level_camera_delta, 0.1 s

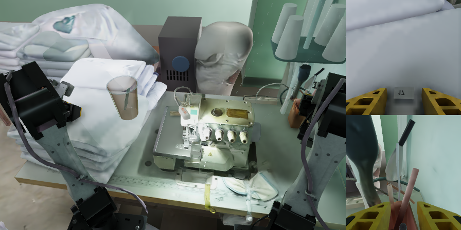R 459 551 653, 33 15 93, 94 -1 -33, 27. L -386 573 670, 40 56 73, 88 1 -48, 36. Camera 699, -3 68 73, 100 5 0

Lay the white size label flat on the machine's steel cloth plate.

R500500500500500500501 L500500500500500500493
